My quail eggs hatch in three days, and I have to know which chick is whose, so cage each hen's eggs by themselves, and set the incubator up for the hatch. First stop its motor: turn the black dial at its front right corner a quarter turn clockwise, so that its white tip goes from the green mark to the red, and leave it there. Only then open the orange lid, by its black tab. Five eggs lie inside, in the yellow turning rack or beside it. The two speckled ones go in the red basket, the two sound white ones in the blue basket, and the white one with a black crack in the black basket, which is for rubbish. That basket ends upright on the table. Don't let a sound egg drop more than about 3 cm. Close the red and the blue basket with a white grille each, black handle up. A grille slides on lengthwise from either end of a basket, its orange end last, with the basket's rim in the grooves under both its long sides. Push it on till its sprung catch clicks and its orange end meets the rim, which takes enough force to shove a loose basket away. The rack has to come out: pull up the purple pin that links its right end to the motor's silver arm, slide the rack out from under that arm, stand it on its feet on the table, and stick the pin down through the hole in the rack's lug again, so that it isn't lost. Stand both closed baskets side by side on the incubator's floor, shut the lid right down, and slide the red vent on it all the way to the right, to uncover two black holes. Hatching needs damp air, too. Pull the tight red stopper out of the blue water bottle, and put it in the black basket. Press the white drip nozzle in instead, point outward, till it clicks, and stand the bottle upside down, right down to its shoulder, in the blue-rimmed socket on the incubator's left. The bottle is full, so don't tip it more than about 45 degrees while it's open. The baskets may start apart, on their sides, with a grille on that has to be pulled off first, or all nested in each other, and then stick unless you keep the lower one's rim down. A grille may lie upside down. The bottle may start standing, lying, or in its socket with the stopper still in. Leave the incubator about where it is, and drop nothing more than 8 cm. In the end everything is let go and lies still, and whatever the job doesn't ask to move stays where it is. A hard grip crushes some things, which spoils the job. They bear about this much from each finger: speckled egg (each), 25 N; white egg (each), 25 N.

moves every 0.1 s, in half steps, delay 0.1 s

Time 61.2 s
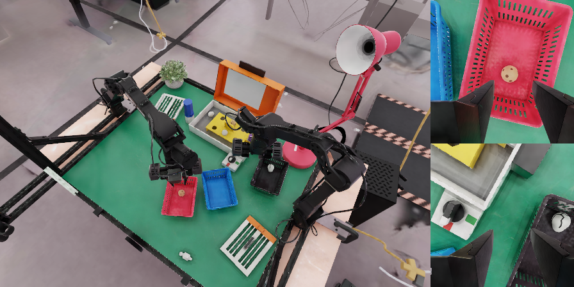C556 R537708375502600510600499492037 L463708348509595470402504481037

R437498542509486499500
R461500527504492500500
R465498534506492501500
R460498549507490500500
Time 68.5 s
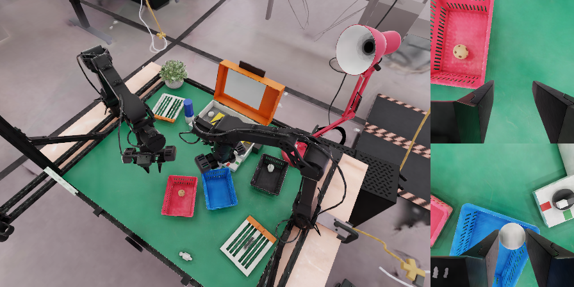C556 R502704365497600505587500550025 L441702358509593465401507492037

R493550459494492499500
R496550472
R496540486
R500534496
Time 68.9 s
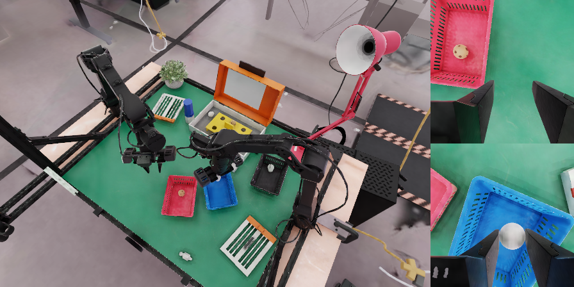C556 R501712356498600501583502555025 L441702358509593465401507492037

R500530500
R502526499
R502520499
R502518499
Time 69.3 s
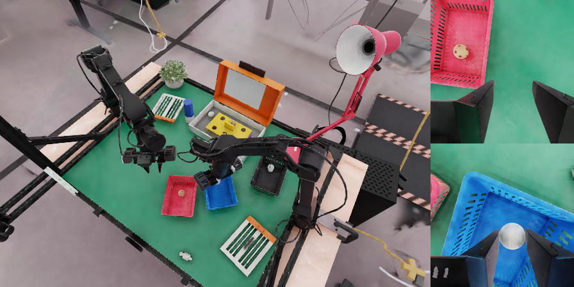C556 R501718355498600501583502555025 L441702358509593465401507492037

R500514500
R500512500
R500510500
R500510500
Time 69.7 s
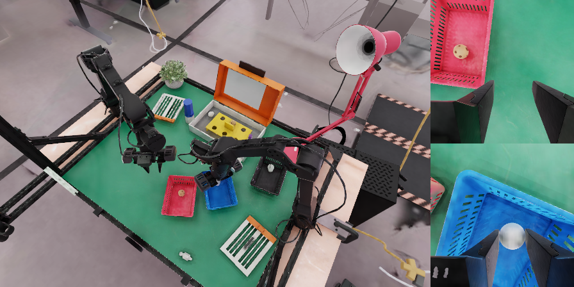C556 R501721355498600501583502555025 L441702358509593465401507492037

R502510499
R502508499
R500504500500498500514
R500500500500498500513
